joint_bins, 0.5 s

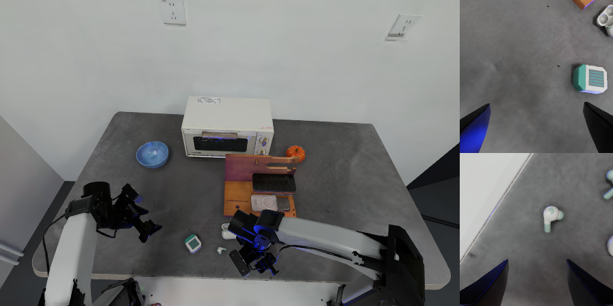R joints 62 94 65 -58 1 -63, 137 -46 66, 1 4 -100, 81 59 3, 47. L joints 20 63 47 -62 35 56, 217 276 123, 33 -49 -81, -66 -73 17, 77. Camera -70 46 812, 64 -1 -77, 2 -100 3

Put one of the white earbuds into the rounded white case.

138 142 139 127 130 112 134 170 131 140 101 121 155 228
